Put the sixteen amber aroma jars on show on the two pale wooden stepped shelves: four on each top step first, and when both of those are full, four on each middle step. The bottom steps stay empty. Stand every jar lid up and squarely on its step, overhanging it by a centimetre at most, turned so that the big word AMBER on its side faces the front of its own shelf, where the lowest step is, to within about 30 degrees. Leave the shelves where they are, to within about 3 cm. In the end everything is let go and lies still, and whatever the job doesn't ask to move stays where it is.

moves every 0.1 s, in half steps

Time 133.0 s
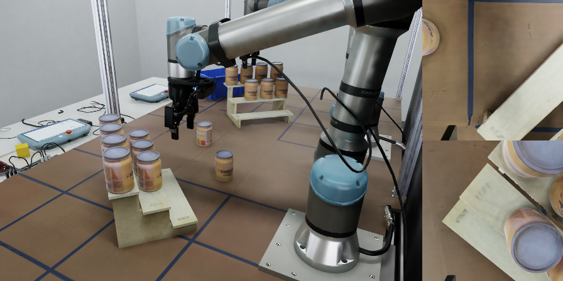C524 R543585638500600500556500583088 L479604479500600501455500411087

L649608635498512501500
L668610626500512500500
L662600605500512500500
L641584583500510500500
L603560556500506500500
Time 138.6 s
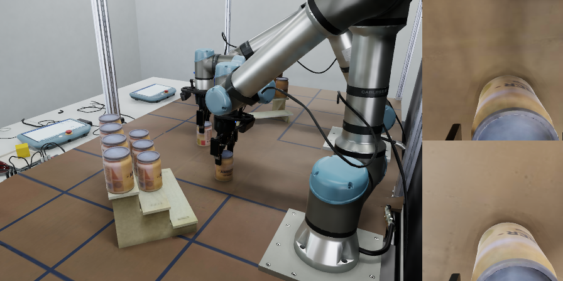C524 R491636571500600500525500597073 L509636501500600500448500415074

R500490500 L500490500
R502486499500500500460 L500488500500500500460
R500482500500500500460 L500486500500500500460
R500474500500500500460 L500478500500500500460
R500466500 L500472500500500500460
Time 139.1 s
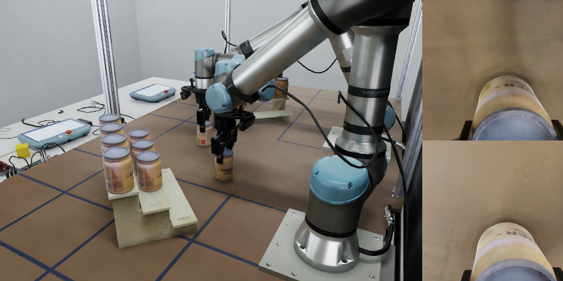C524 R491635571501600500525500597065 L509634501500600500448500415063

R501446502500492500490 L499452498500492500490
R501428504499484503490 L496434495500484500490
R513412525499468503490 L483418472500468500490
R524402547499454503490 L469408450500454500490
R540398575500444500490 L452402422500442500490
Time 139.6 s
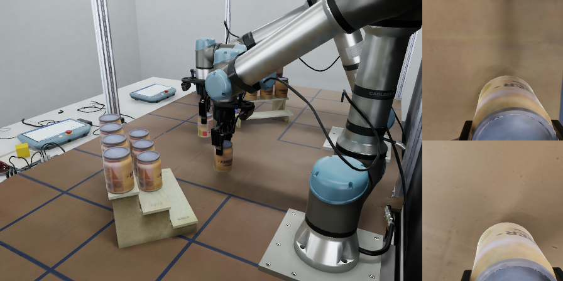C524 R493625574500600500514500599065 L507624499500600500458500409063

R551396594500436500490 L438400401500436500490
R559396608500434500490 L430400385500432500490
R564396617500432500490 L425400376498432501490
R567398620500430500490 L423402371498430501490
R570398621500430500490 L422402369498430501490
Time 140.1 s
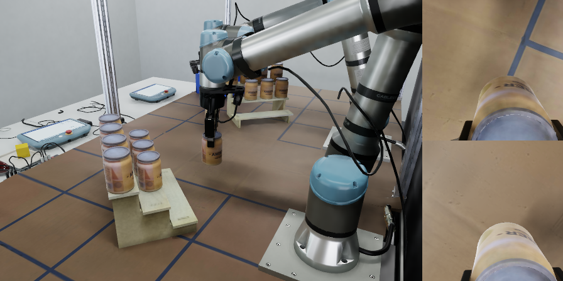C524 R501610590500600500480500598065 L497609482500600500491500400063

R571398623500430500490 L421402367500430500490
R555422593500448500490 L441424398500448500490
R553420593500448500490 L441424398500448500490
R554418595500446500490 L439422397500446500490
R557412605500440500490 L433416386500440500490
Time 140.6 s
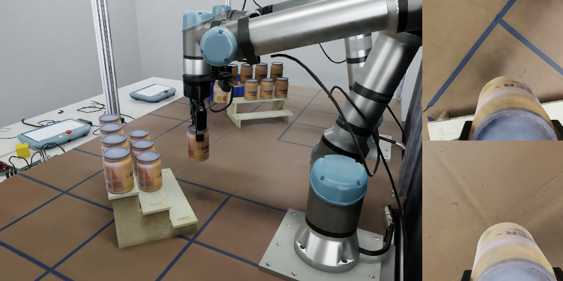C524 R510597605501600500451500587065 L487596465500600500521500402063

R563404615501436502490 L426410378500436500490
R567400618501434502490 L424406373500432500490
R568398622501432502490 L422402369500432500490
R568396622500432500490 L421402367500430500490
R567400618500430500490 L425404372500430500490
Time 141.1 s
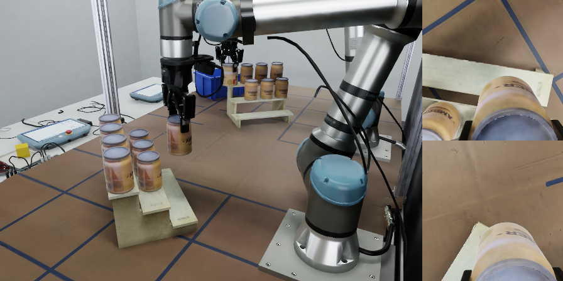C524 R519583623500600500424500565065 L475582447500600500553500415063

R565404615500430500490 L427408376500430500490
R558416600500436500490 L437422391500436500490
R551426586500440500490 L444432405500440500490
R539442565500454500490 L459450428500452500490
R528456547500464500490 L468462448500464500490
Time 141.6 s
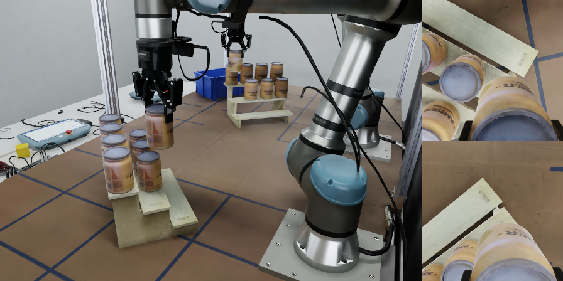C524 R527572638501600500407500538065 L466571431500600500577500436063

R517470530500476500490 L479478467500476500490
R511482517500486500490 L489488481500486500490
R507488508500492500490 L494494489500492500490
R504494505 L496498495
R503496501
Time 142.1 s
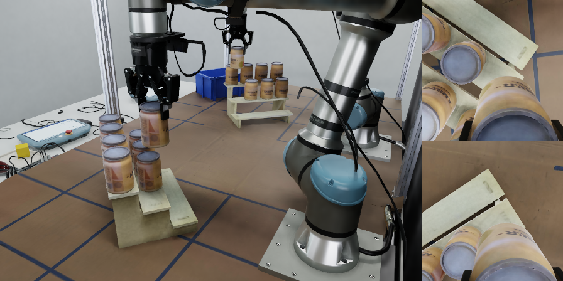C524 R529569641501600500405501530065 L464568428500600500582500443063

R503496501
hold
hold
R502508499500494500490 L499512498
R500518500501486502490 L499522498500498500490
R500530500501474502490 L499532496500494500490
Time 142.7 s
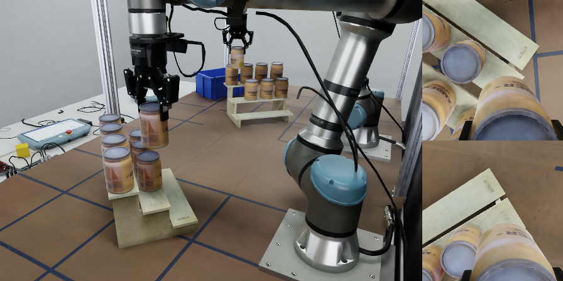C524 R529570641501600500404500528065 L464569428500600500582500443063

R500538500500464500490 L499540496500492500490
R499542498500456500490 L499542496500492500490
R499544498500450500490 L499544496500492500490
R499546498500448500490 L499544496500494500490
R499546498500446500490 L499544498
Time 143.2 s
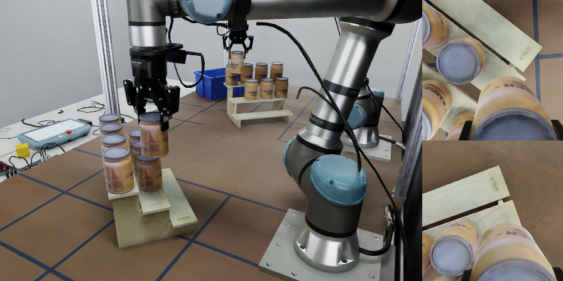C524 R529575641500600500400500506065 L464575427500600500585500447063

R499546498500446500490 L497546499
R499548498500446500490 L497546499
R499548498500444500490 L497546497
R501548497500444500490 L499546496
R501550497497444499490 L499544496
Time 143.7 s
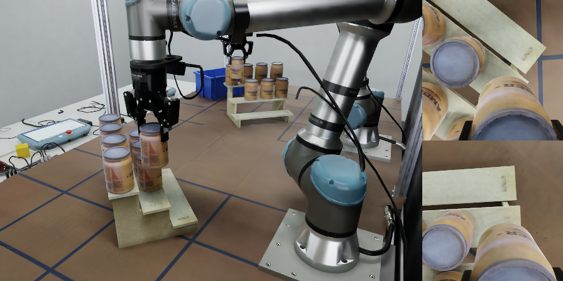C524 R529581641500600501403500477065 L463582427500600500585500447063

R501548497497444499490 L499544496
R499550498499446498490 L499544498
R499548498500446500490 L499546498
R499550498500446500490 L499546498
R499548498500446500490 L499546496
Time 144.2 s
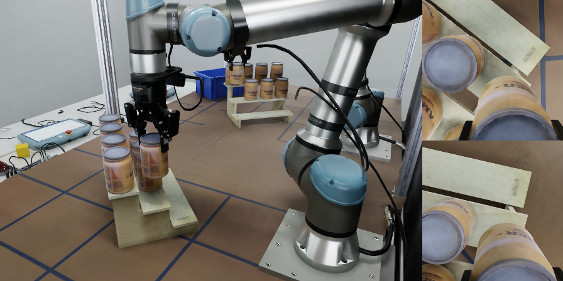C524 R529588641500600500413500451065 L463588427500600500585500447063

R499548498500446500490 L499546496
R499548498500444500490 L499546496
R499550498500444500490 L499546498
R499550496500444500490 L499544498
R499550496499448498490 L499544498
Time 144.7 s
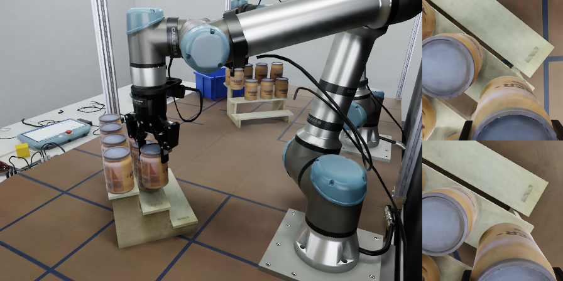C524 R529595641500600500430500428065 L463595426500600500585500447063

R499550496499454498490 L499544498
R499548496499462498490 L499546496
R501548497500472500490 L499546496
R501548497500482500490 L499546496
R501548497500488500490 L499546498
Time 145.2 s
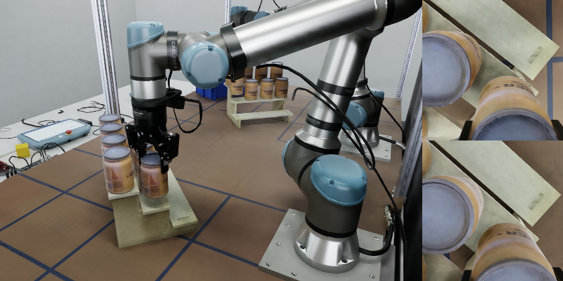C524 R529601641500600500445500417065 L462602426500600500585500447063

R499544498500494500490 L499540498
R499540498 L500536500
R499534498 L500528500
R499528498 L500524500
R501522497 L502518499
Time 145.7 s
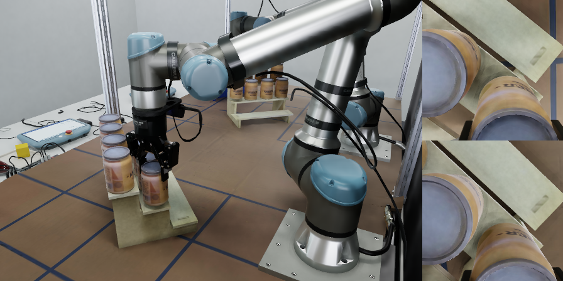C524 R529606641500600501446500416065 L462606426500600500585500447063

R501516497 L502514499
R501512497498500501514 L502510499500498500514
R499510498498500501510 L500506500500498500510
R499508498498500501510 L500504500500498500510
R499506498499500498510 L500502500500500500510
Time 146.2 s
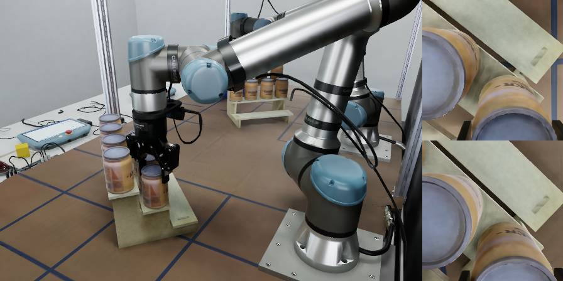C524 R529607641500600500447500415071 L462608425500600500585500448070

R499496498499500498507 L500492500500500500508
R499486498 L500482500
R501462496 L503460501
R500444494 L503438501
R504418477 L520416508
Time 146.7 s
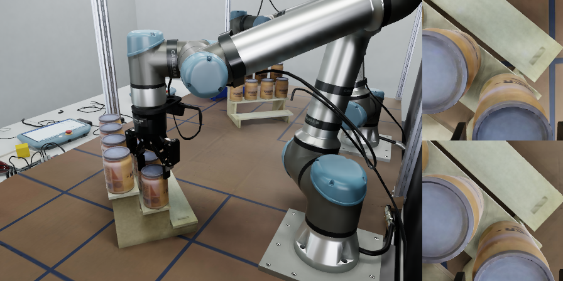C524 R529604641500600500447500415075 L462604425500600500585500448074

R507400461 L537398514
R512390440 L557390522
R517386425 L572386527
R517398424500500500508 L574396526500500500509
R518408427500500500508 L571408525500500500509
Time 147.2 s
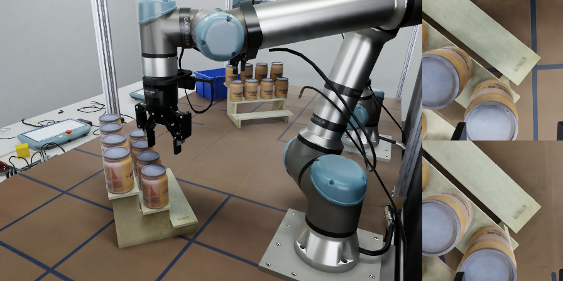C524 R531588633500600500447500415075 L470588428500600500586500448074

R513430442500500500513 L556430520500500500513
R509448456500500500513 L542448516500502500513
R506468470501500502505 L528466511500502500505
R504482482501500502505 L515480507
R500490489 L510490505
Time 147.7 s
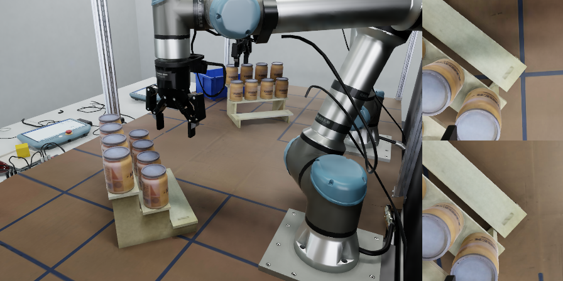C524 R533581627500600500447500415088 L476581430500600500585500448087

R500496494 L505494502
R500500494 L503498503
R501502496
R501502496
R501502496
hold
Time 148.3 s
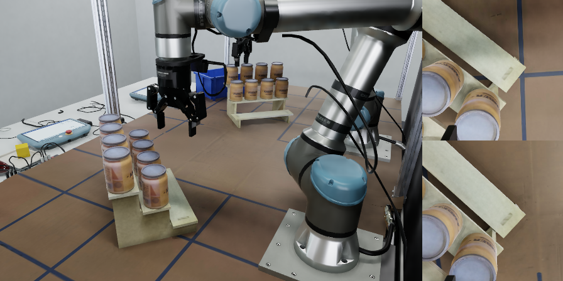C524 R533580626500600500447500415088 L476581430500600500585500448087

hold
hold
hold
hold
hold
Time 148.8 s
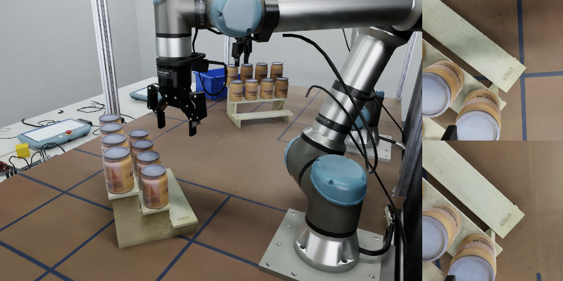C524 R533580626500600500447500415088 L477580431500600500585500448087

hold
hold
hold
hold
hold
